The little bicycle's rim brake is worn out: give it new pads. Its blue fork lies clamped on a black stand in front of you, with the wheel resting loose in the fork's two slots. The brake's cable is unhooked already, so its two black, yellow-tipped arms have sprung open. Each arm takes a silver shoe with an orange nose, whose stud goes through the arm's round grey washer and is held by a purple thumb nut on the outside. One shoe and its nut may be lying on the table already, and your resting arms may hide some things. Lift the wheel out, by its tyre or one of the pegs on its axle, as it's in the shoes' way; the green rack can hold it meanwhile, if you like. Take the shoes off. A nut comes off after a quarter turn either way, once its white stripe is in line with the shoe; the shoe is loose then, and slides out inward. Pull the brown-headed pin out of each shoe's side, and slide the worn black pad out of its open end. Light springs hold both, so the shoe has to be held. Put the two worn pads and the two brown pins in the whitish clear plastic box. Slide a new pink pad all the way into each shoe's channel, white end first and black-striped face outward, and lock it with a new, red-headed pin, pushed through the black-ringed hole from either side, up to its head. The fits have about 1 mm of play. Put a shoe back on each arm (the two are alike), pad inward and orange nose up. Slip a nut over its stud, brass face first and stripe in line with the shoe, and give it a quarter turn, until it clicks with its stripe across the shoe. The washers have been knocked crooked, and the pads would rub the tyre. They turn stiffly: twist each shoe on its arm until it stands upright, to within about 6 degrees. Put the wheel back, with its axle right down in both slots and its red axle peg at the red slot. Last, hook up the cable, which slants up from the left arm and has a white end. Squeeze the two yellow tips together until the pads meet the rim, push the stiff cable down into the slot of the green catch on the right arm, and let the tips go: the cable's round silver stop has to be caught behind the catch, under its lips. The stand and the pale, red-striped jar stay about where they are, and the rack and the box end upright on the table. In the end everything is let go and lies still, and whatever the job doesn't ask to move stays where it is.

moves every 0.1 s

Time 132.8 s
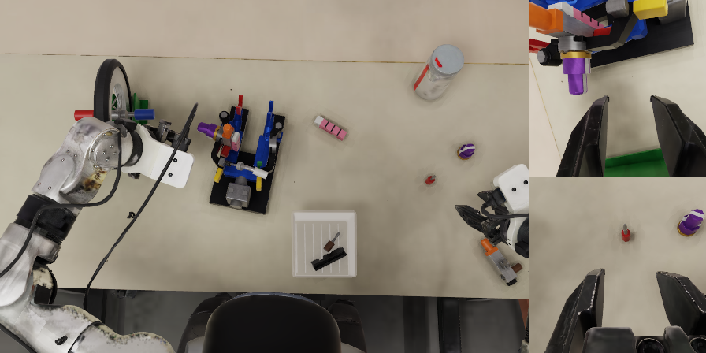C576 R578714299459576551585510552037e581680234 L471710316549584521467540415028e430670265

R522503482499502494500
R521503481499501493500
R523507476498500492500
R526510470496500492500
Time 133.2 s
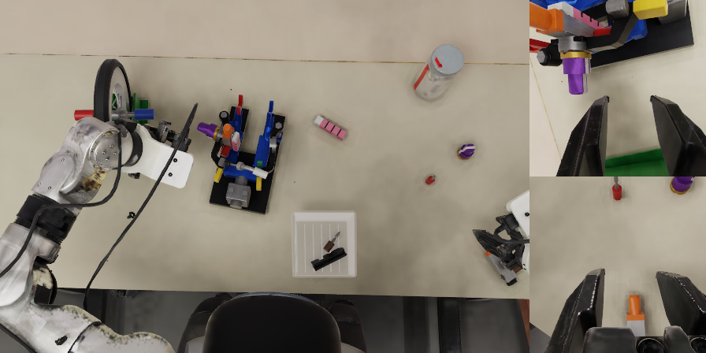C576 R584717290465580549585506552037e581678227 L471710316549584521467540415028e430670265

R520505479498500494500
R518505482498501494500
R516506483498501495500
R515506482498501495500
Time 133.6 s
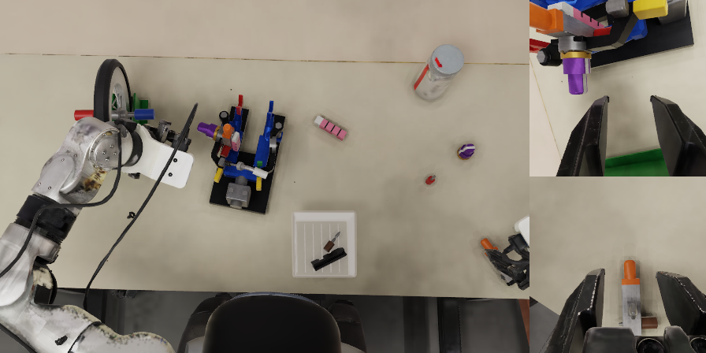C576 R589719284469583547585502552037e581678223 L471710316549584521467540415028e430670265

R514505485498501496500
R512504487498501496500
R511504489498501497500
R510504488498502497500
